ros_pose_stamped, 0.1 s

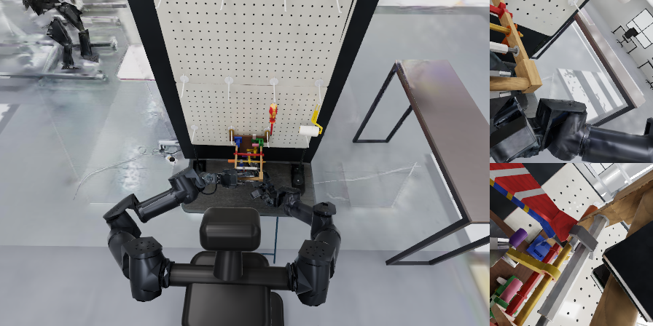R 579 -59 283, 77 51 37, 16 -73 67, 0. L 453 -52 343, 27 -87 -41, -84 0 -54, 15. Camera -149 -43 1369, 55 1 -83, 3 -100 1
right_pose: {position: {x: 0.5786, y: -0.0595, z: 0.2825}, orientation: {x: 0.430, y: 0.359, z: 0.824, w: 0.092}}
right_gripper: {position: 0.0000}
left_pose: {position: {x: 0.4527, y: -0.0521, z: 0.3429}, orientation: {x: 0.485, y: -0.687, z: 0.515, w: 0.169}}
left_gripper: {position: 0.0149}

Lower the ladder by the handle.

right_pose: {position: {x: 0.5788, y: -0.0594, z: 0.2826}, orientation: {x: 0.430, y: 0.359, z: 0.823, w: 0.092}}
left_pose: {position: {x: 0.4515, y: -0.0522, z: 0.3351}, orientation: {x: 0.476, y: -0.690, z: 0.523, w: 0.157}}
left_gripper: {position: 0.0000}
